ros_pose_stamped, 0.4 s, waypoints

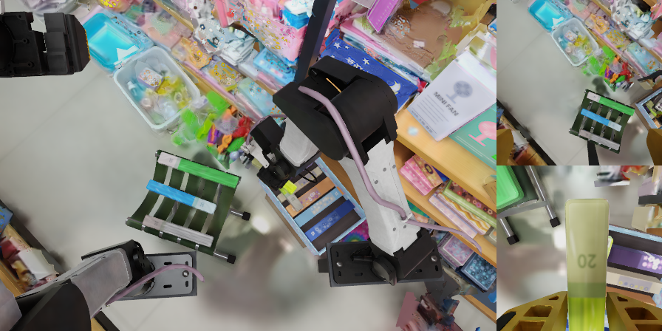R 235 -52 -176, 13 12 -98, 72 -69 1, 24. L 275 277 326, 52 1 -85, 0 -100 -1, 93. Camera -2 27 704, 28 -2 -96, -6 -100 0
right_pose: {position: {x: 0.2346, y: -0.0519, z: -0.1756}, orientation: {x: -0.915, y: -0.393, z: -0.083, w: 0.032}}
right_gripper: {position: 0.0245}
left_pose: {position: {x: 0.2754, y: 0.2767, z: 0.3260}, orientation: {x: -0.963, y: 0.000, z: -0.270, w: 0.006}}
left_gripper: {position: 0.0933}

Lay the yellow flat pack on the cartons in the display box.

right_pose: {position: {x: 0.2629, y: -0.1618, z: -0.1966}, orientation: {x: -0.941, y: -0.322, z: -0.103, w: 0.033}}
right_gripper: {position: 0.0198}
left_pose: {position: {x: 0.2755, y: 0.2767, z: 0.3261}, orientation: {x: -0.963, y: 0.000, z: -0.270, w: 0.007}}
left_gripper: {position: 0.0940}
